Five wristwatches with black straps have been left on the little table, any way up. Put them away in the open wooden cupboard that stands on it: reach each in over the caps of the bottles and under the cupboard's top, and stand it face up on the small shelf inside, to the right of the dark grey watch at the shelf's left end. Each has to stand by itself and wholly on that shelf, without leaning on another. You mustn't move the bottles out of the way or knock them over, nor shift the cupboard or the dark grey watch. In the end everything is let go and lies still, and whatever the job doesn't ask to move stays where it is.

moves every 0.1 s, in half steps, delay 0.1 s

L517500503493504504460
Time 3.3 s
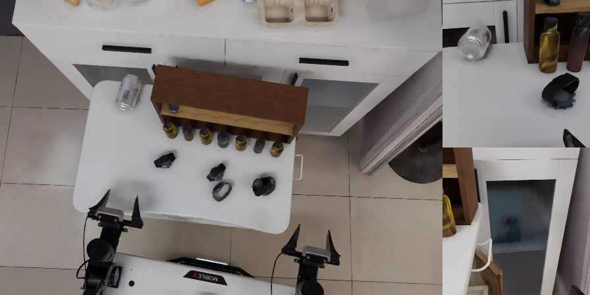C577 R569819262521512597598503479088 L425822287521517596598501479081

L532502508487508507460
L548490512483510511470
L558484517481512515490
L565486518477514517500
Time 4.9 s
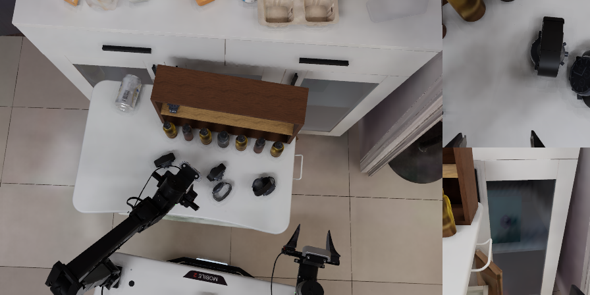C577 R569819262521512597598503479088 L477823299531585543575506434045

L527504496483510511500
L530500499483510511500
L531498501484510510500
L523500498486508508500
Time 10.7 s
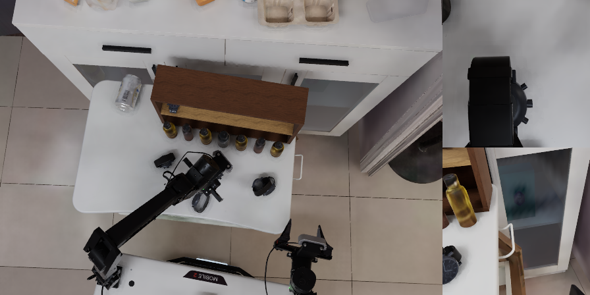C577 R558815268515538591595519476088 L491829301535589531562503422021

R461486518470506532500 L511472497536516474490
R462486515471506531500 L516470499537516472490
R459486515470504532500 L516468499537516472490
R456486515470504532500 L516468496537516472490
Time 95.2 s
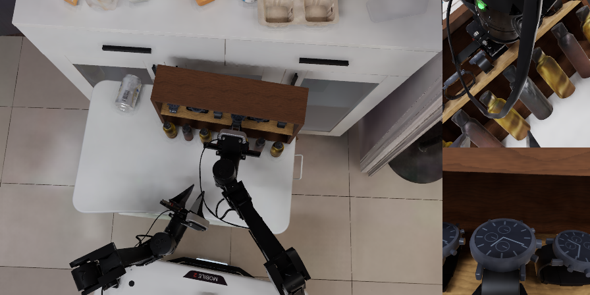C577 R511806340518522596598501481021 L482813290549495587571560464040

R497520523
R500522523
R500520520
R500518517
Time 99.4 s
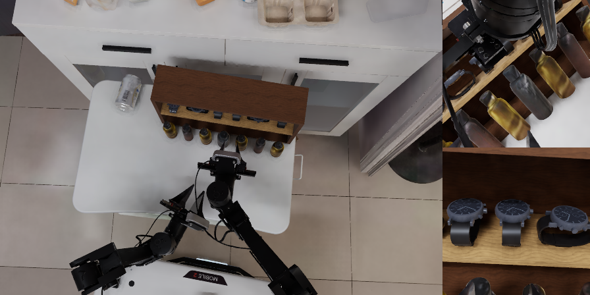C577 R507804324516522596599500483035 L482813290549495587571560464040

R500492483
R500490483
R499492487
R500494492
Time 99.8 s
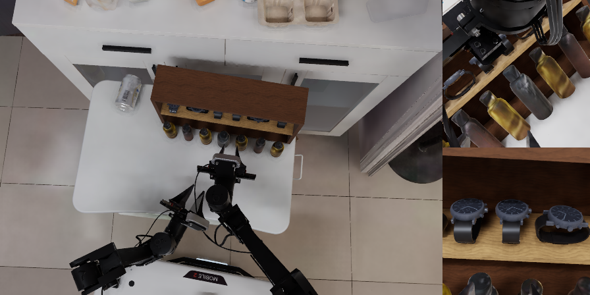C577 R506802321516522596599500483035 L482813290549495587571560464040

R501498496
R503498497
R503498497
R503498497
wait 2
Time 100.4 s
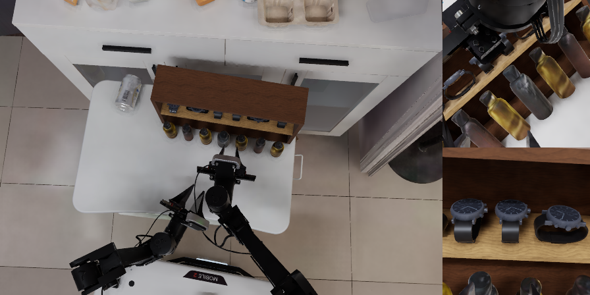C577 R506802321517522596598500483035 L482813290549495587571560464040

hold
hold
hold
hold
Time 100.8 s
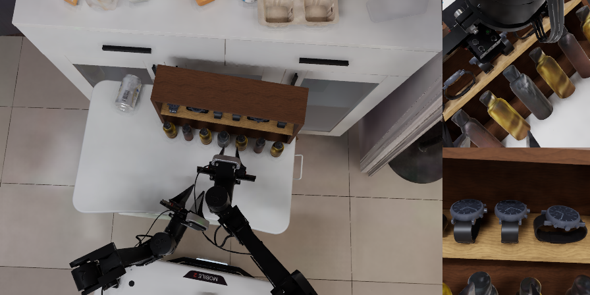C577 R506802321517522596598500483035 L482813290549495587571560464040

hold
hold
hold
hold
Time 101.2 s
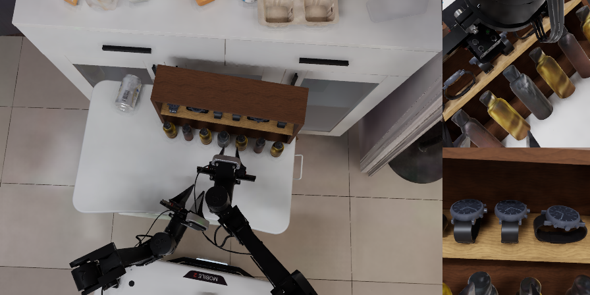C577 R506802321517522596598500483035 L482813290549495587571560464040

hold
hold
hold
hold
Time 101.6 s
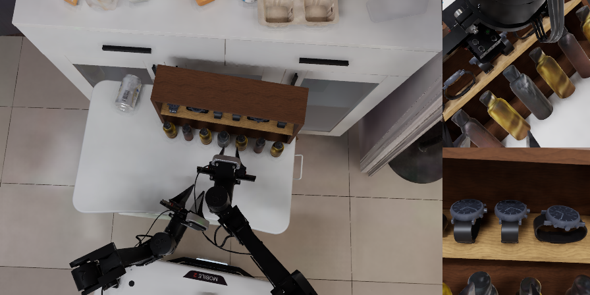C577 R506802321517522596598500483035 L482813290549495587571560464040

done
